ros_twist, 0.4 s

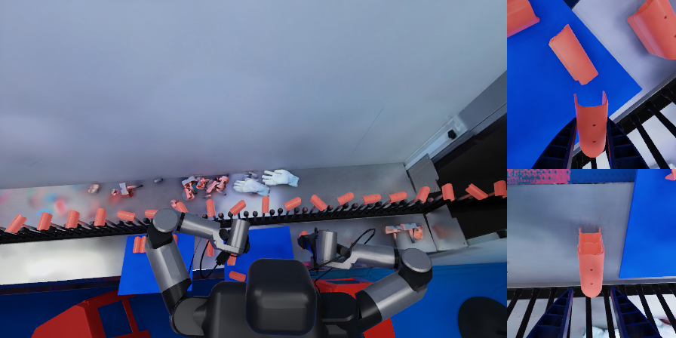R 300 -207 107, 29 4 -96, -10 100 2, 41. L 274 119 98, 11 10 -99, 57 81 14, 31. Camera 58 26 1291, 45 2 -89, 2 -100 -1

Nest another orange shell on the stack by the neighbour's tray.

right_twist: {linear: {x: 0.000, y: 0.000, z: 0.000}, angular: {x: 0.00, y: 0.00, z: 0.00}}
right_gripper: {position: 0.042}
left_twist: {linear: {x: -0.019, y: 0.042, z: 0.003}, angular: {x: 0.03, y: 0.02, z: 0.19}}
left_gripper: {position: 0.020}
